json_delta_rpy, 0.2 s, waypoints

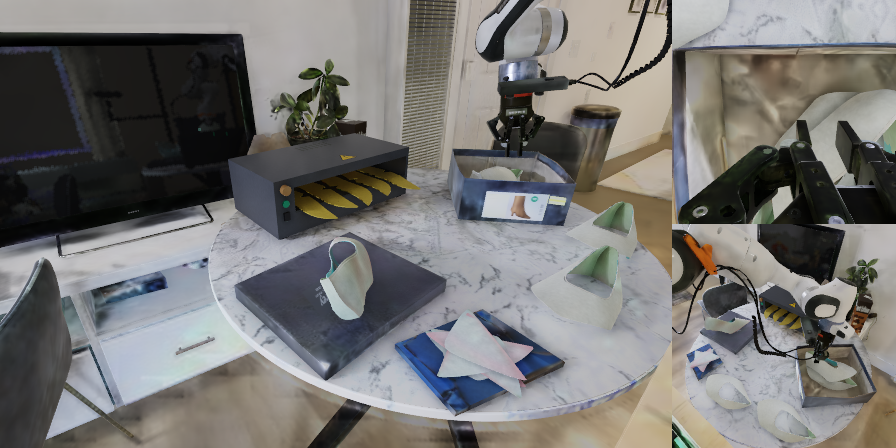R 574 -333 176, -18 5 -98, 77 63 -11, 26. Camera 144 627 445, 69 -56 -45, -64 -77 -2

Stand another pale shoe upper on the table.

{"arm": {"position": {"x": 42.1, "y": 8.9, "z": -10.0}, "rotation": {"roll": 1.4, "pitch": 1.6, "yaw": -0.3}}}
